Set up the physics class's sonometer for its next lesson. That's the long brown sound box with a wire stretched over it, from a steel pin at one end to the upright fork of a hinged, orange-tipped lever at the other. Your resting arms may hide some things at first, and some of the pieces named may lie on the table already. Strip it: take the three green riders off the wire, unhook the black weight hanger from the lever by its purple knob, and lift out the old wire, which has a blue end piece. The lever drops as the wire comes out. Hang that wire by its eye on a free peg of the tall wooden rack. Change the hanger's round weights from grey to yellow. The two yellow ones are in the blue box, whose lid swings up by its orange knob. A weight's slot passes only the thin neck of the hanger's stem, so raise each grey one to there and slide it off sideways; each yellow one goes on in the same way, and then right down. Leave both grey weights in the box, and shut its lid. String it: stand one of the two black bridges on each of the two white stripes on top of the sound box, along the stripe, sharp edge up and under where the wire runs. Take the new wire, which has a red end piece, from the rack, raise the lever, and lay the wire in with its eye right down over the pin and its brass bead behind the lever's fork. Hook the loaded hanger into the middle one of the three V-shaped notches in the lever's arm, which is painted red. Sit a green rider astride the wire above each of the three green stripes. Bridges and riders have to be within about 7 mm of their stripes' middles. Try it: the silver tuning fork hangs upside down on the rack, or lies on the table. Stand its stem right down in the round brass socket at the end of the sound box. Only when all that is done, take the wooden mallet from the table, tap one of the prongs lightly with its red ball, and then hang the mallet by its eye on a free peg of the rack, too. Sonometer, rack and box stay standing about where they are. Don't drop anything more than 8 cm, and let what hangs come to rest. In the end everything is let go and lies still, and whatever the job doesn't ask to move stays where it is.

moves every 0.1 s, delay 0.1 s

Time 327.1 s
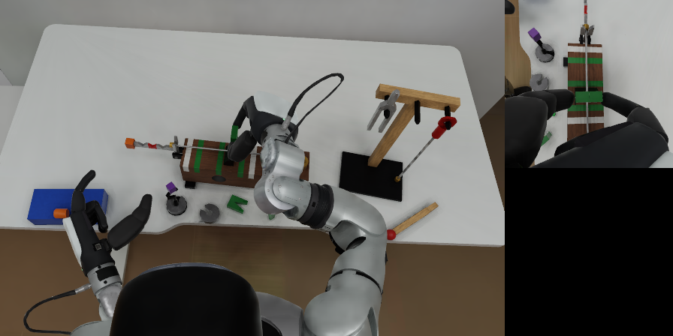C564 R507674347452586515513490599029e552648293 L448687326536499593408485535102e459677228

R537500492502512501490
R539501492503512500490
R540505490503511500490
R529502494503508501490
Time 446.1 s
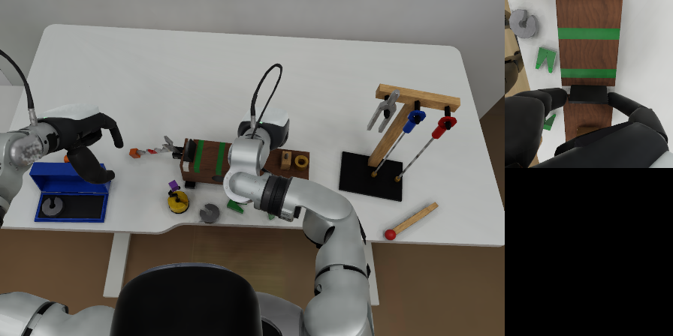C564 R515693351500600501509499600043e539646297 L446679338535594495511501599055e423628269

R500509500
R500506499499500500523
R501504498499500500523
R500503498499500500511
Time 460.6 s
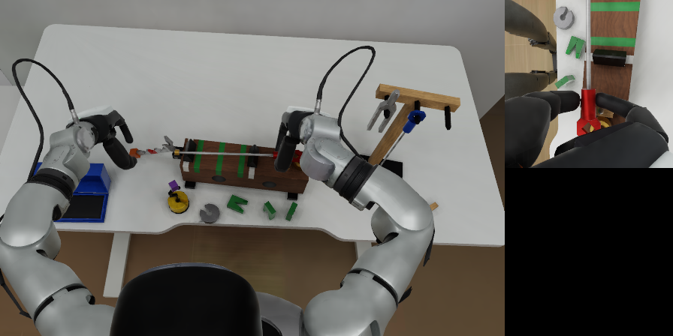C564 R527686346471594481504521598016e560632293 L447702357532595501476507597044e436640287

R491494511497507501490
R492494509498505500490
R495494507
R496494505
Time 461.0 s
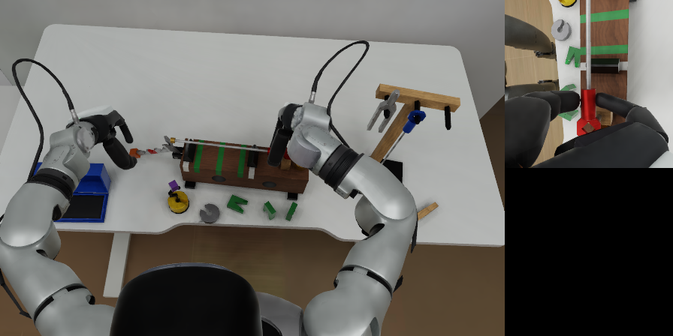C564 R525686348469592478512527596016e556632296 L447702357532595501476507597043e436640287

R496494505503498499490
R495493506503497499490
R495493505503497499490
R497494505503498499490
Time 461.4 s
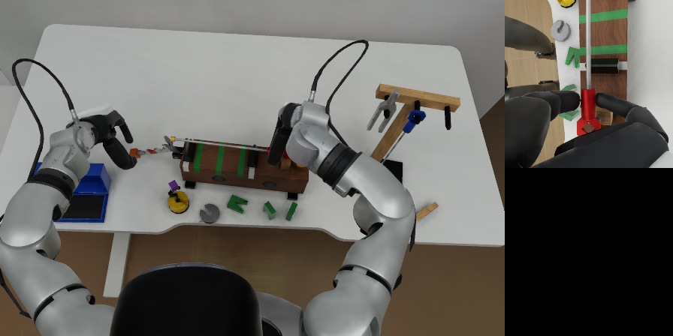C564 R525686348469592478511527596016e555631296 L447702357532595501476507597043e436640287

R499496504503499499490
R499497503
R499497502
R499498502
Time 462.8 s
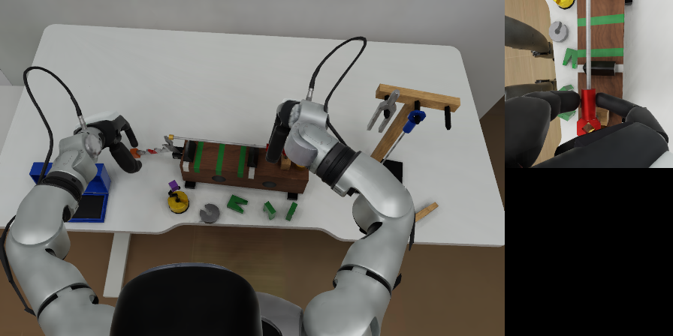C564 R524685349470593480510524596016e555631297 L449708357532595501476507597034e438643288

L500504498500500500495
L500504498
L501503498
L500503498
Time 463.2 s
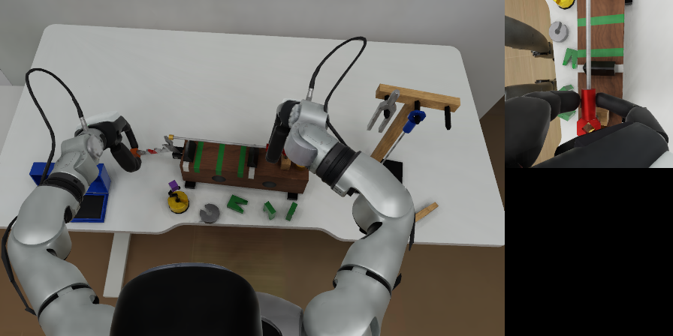C564 R524685349470593480510524596016e555631297 L449708357531595502476506597026e438644288

L501502498
L501502499499500500495
L500501500499500500495
hold
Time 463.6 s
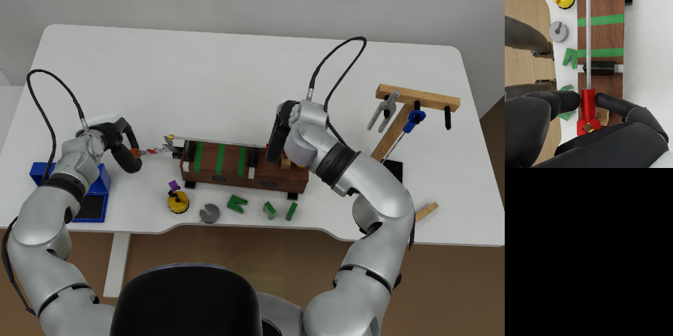C564 R524685349470593480510524596016e555631297 L449709357531595501476506597025e438644288

hold
hold
hold
L500499500500500500488
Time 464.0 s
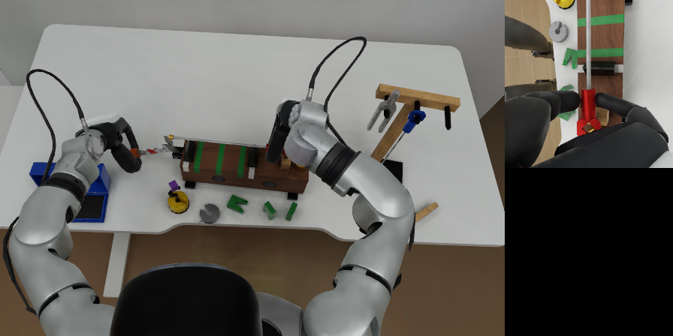C564 R524685349470593480510524596016e555631297 L449709357532595501476507597023e439644288

L500499500500500500488
L501499500500500500495
L500499500500500500495
L500500500500500500495
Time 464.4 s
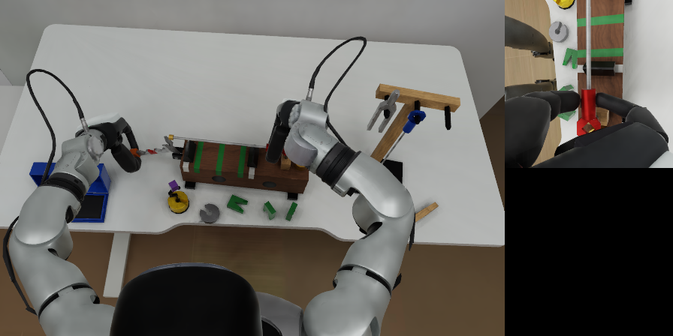C564 R524685349470593480510524596016e555631297 L449709357531595501476507597018e438643288

L498490501501500504490
L497480501502500509490
L501474500502500512490
L499472500502499513490
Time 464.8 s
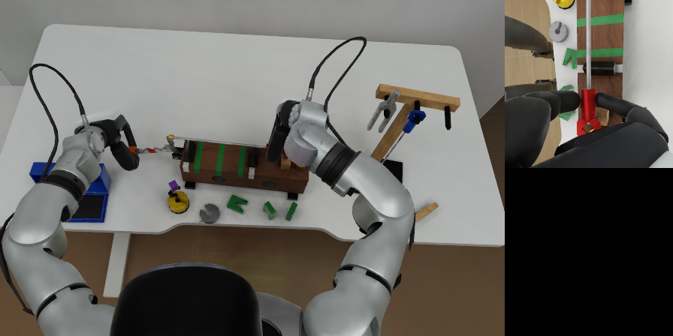C564 R524685349470593480510524596016e555631297 L448704357523597501476505597018e437640288

L501472501502499512490
L504473501502500511490
L503482502502500507490
L502490502502500504490
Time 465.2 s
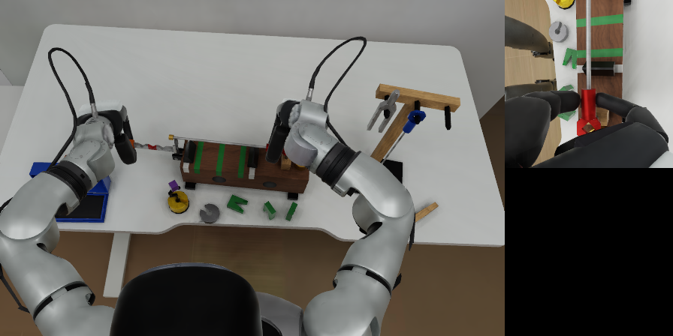C564 R524685349470593480510524596016e555631297 L448696356511599502475501597018e437635288

L503495503
L503496503
L503496503
L502497503
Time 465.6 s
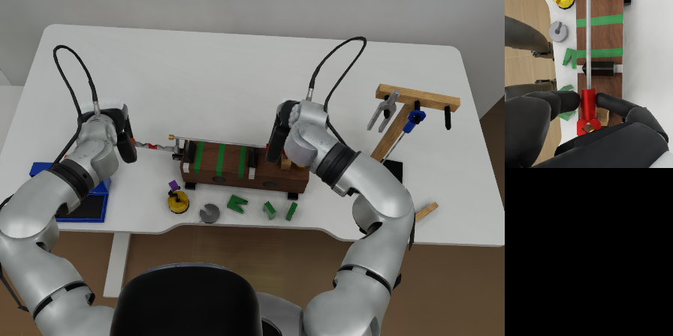C564 R524685349470593480510524596016e555631297 L449696356510600502475500597018e437635289

L502497503
L501497503
L501497503
L501498502
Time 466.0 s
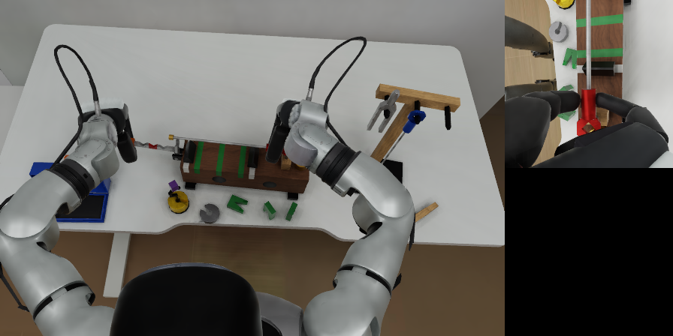C564 R524685349470593480510524596016e555631297 L449696356509600502475500597018e437635289

L500498502
L500498502
L500499502
hold
hold
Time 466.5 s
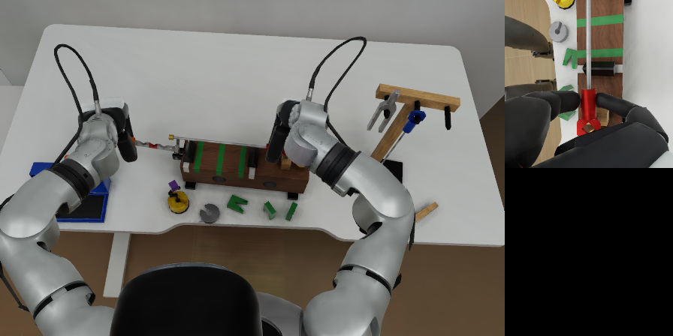C564 R524685349470593480510524596016e555631297 L449696357509600503476500597018e438635289

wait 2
R500506500
R500511500501499501490
R500513500
R500511500
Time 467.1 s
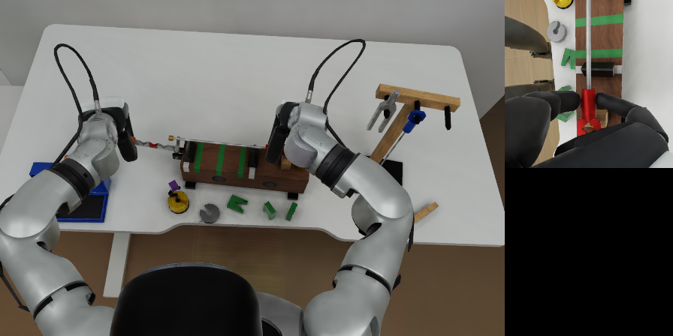C564 R524687349469593480510524597016e555633296 L449695357509600503476499597018e438635289

R500509500
R501510499
R501511499
R501511499
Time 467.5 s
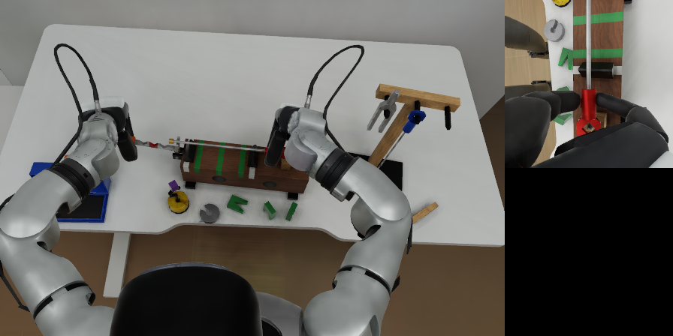C564 R524690349469593481509523597016e555635296 L449695357509600503476499597018e438635289

R501511499
R502511499
R500508498
R500505499
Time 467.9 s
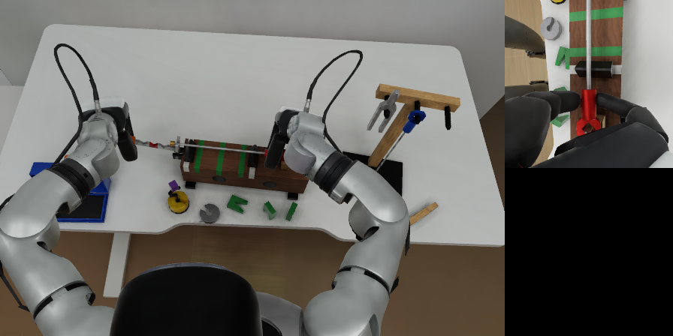C564 R524693350469593481510523597016e555636296 L449695357509600503476499597018e438635289

R501504499
R500503498
R500503498
R500503498
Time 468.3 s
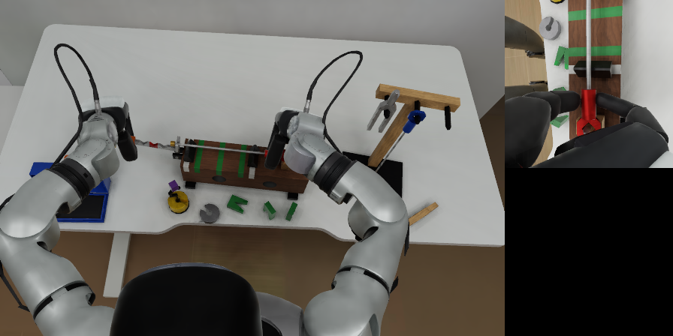C564 R524693350469593481510523597016e555636296 L449695357509600503476499597018e438635289

R500502499
R500502498
R500502498
R500502499
R500502499
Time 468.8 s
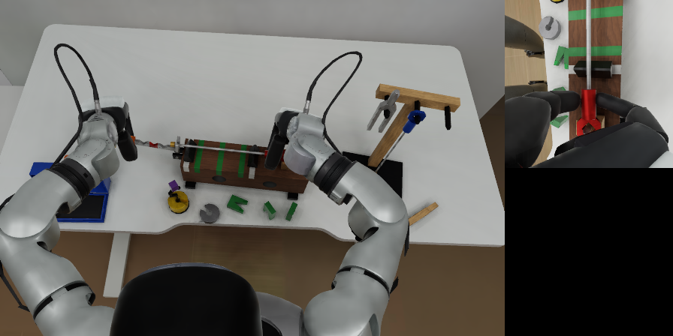C564 R524693350469593481509523597016e555636296 L449695357509600503476499597018e438635289

R500501499
R500501499 L500500499500500500525
R500501499 L500500499500500500525
R500501499 L501500499500500499516
L500501498499500499506
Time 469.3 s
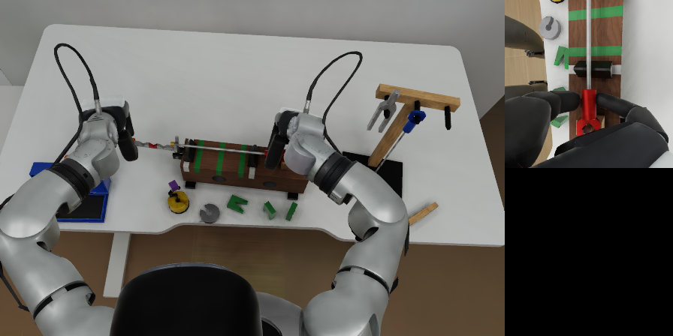C564 R524693350469593481509523597016e555636296 L449695357509599504476498597030e438634289

L500502498
R500501499 L499502498
L499502498
R500501499499500500522 L499502498
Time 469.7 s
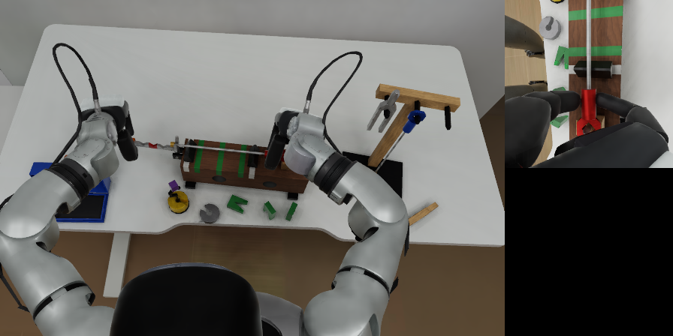C564 R524693350469593481509523597016e555636296 L449695357510599504476498597031e437634289

R500501499499500500522 L499502498
R500501499499501500515 L500502499
L501501499
hold
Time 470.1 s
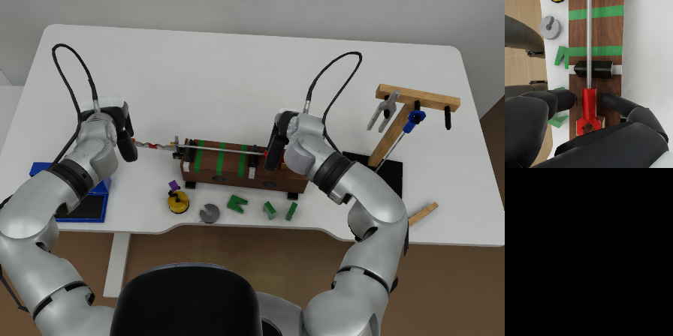C564 R524693349469593480510524597027e555636296 L449695357510599504476499597031e437634288

hold
hold
R502493502 L500488499
R504486504501499500500 L499476498
R507479503 L502478497500508501500
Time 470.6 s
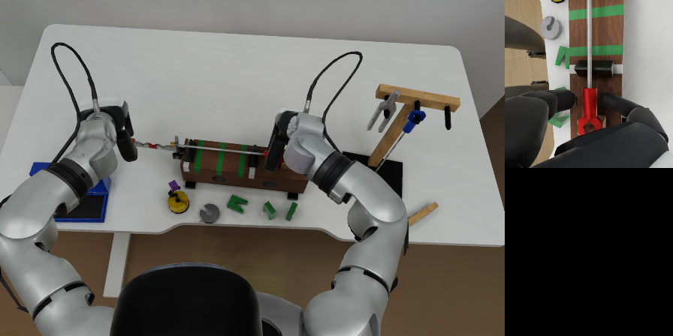C564 R525692350469593480510524597027e555635296 L449691357511599504476499597031e436633288

R511476503 L503486495500516502500
R514476496 L504493494500522502500
R516478489 L507492494500524502500
R520488480 L511493494500523501500
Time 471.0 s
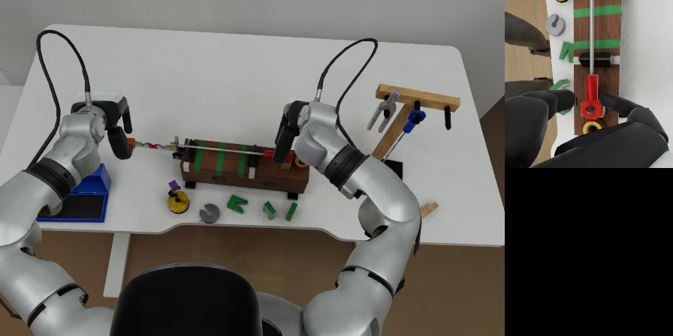C564 R530684349470593480510524597027e560631294 L450688354510599501496500600031e433630285

R525496476 L508493495501521501500
R519500480 L505494497501516500500
R516502480 L505494497501515500500
R520504480 L505494496500515500500
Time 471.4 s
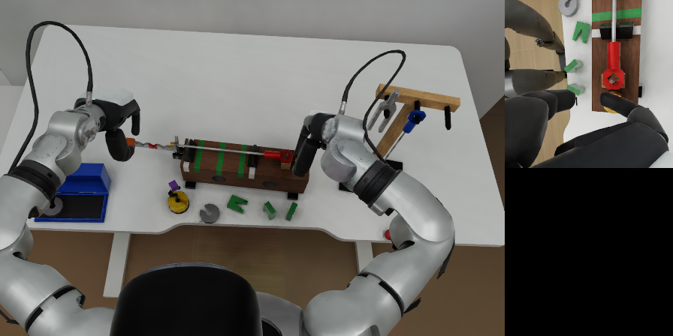C564 R538684341470593479509525596027e568630286 L452687353510600499518500598031e432629283

R523505481 L504494496500514500500
R520503482503499501500 L505493496500515500500
R522504481503499501500 L507493496501516500500
R522503483 L507493497501515499500
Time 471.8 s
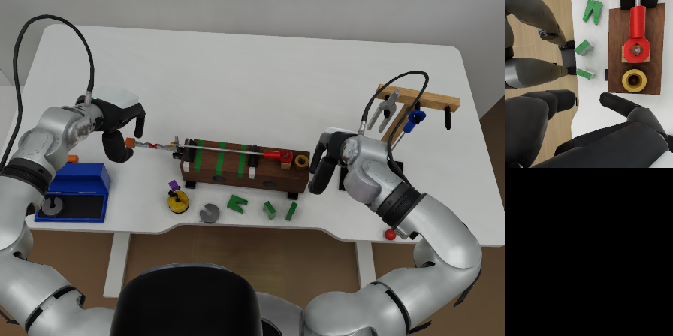C564 R547688333470593479510525596027e574630279 L453686351508600496533501594031e432629283

R507499493503499502500 L515496489501517499500
R501496501503500501500 L523498482500520498500
R500496503 L529501475500523498500
R502498501 L532503474500524498500
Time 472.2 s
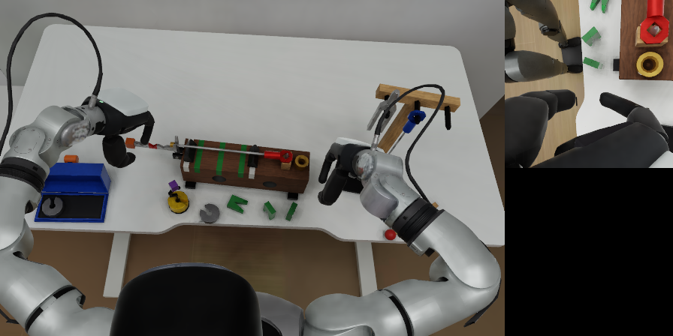C564 R550689330469593480509524597027e577629273 L458686345506600494556502583031e432629283

R503497502 L530504474500522498500
R503497502 L525503478500519498500
R503498501 L522503481500515498500
R502500500 L515501489500509498500
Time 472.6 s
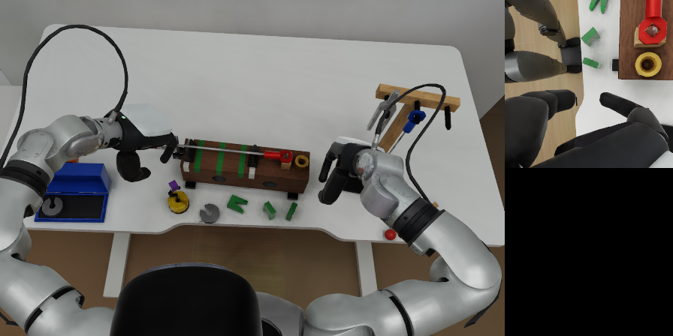C564 R551688330469593481509523597027e577628273 L466688337504600493574502567031e431630283

L514500490500507498500
L513500492500507497500
L513500491500507497500
L512500493500506497500
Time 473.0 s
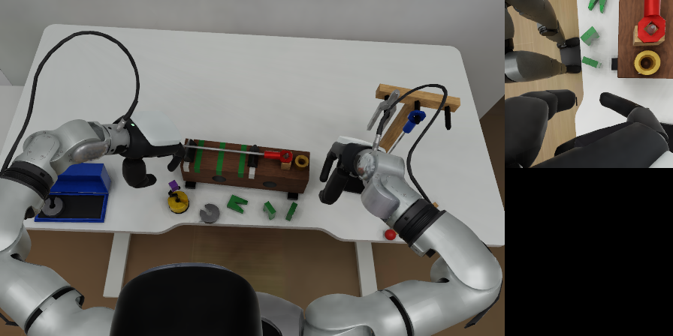C564 R551688330469593481510523597027e577628273 L469689334503600492580502560031e431630283

L511499493500505497500
L511499493500505497500
L511499493499505497500
L511499494499505497500
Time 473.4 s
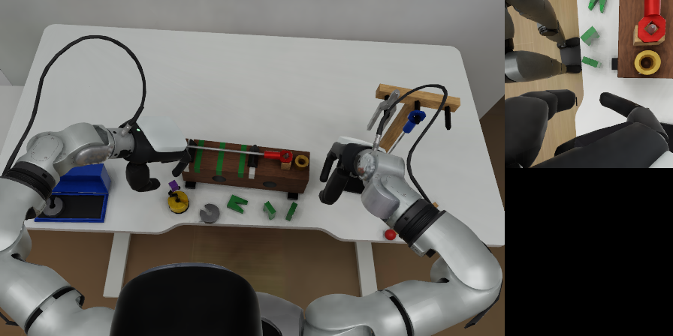C564 R551688330469593481510523597027e577628273 L471689332502600492584502555031e431630283

L509498497499503497500
L506498499
L505497500
L505497500
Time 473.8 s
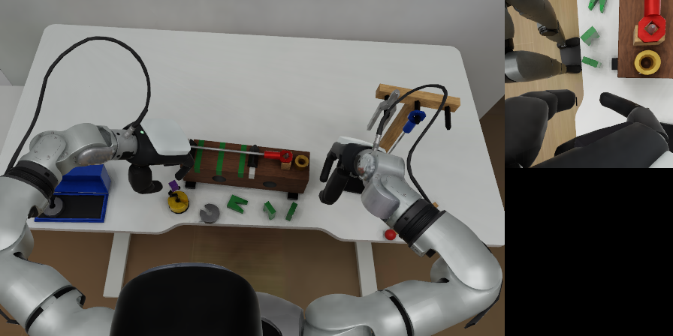C564 R551688330469593481510523597027e577628273 L472690331502600492585503552031e432630283

L505497500
L506497500
L506497500
L505497500
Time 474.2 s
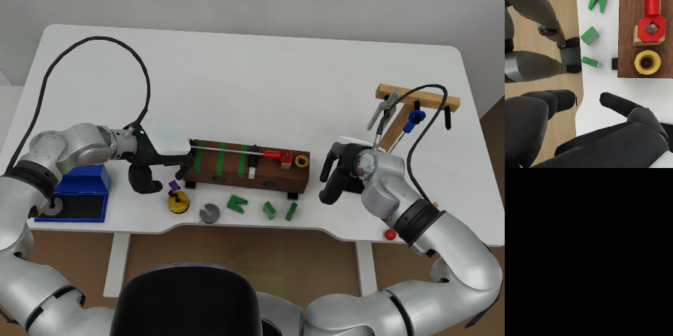C564 R551688330469593481510523597027e577628273 L472689331503600491585502553031e432630283

L503498500
L502499500
hold
hold
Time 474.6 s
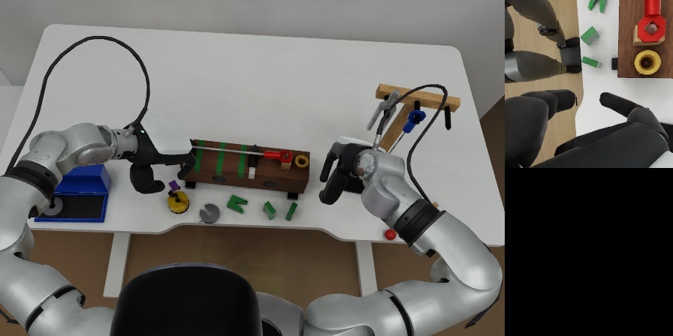C564 R551688330469593481510523597027e577628273 L473689331505600491585501553031e432630283

hold
hold
L500506499
L500511499
L499513500
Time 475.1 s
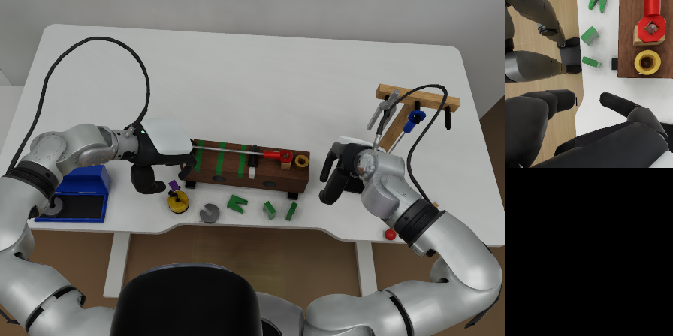C564 R551688330469593481510523597027e577628273 L474690331506599491585500553031e432631283

L497509500
L498508500
L498509500
L497511500
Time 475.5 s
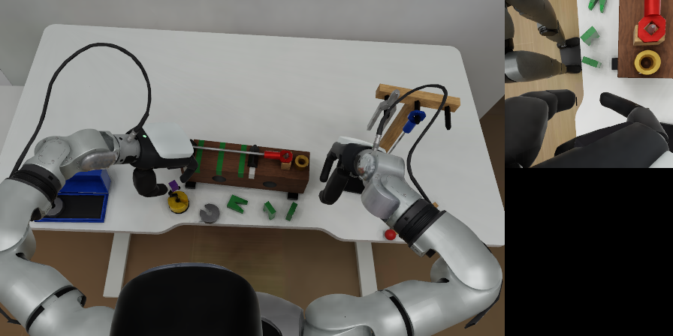C564 R551688330469593481510523597027e577628273 L474693331506599491585499553031e432632283

L497511499
L497508499
L497507500500500502489
L498506499500500502489
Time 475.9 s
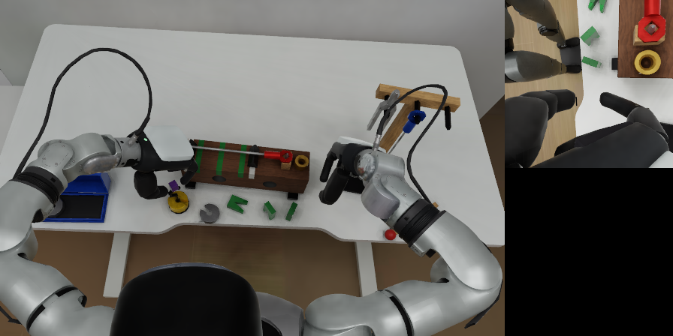C564 R551688330469593481510523597027e577628273 L474695331506599492585499553031e432633284

L497505499500500502492
L497504499
L497503499
L497503499
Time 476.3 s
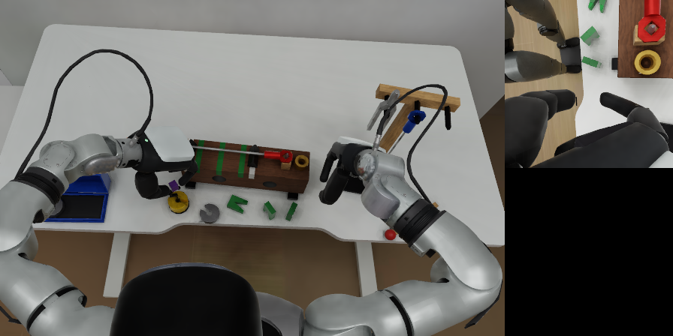C564 R551688330469593481510523597027e577628273 L474696331506599492584499554022e432633284

L497503499
L498502499
L498502499500501501482
L499501500500500500482
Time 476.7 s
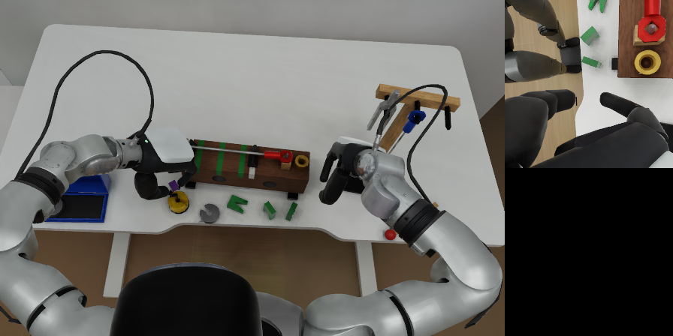C564 R551688330469593481510523597027e577628273 L474696331505600492585501553014e432633284

L499500500500500500491
L500500500500500500491
L500500500500500500491
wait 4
L499492501
L497483503
